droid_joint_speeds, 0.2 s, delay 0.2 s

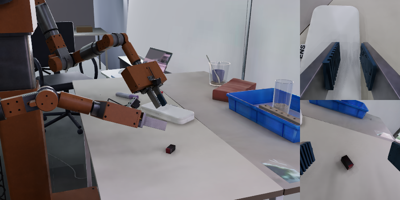R joints 68 -70 -83 -120 13 29 -8, 380 -394 88, 93 -1 -36, 9 -96 27, 88. L joints -109 -110 145 -84 -5 69 1, 487 -136 55, 34 -57 -75, -86 -51 0, 24. Camera 144 -1127 401, 28 91 -30, 96 -29 0

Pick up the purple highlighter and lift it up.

[0.00, 0.00, 0.00, 0.00, 0.00, 0.00, 0.00, 0.00, 0.08, 0.22, -0.04, -0.75, 0.03, 0.47, -0.11, 0.39]
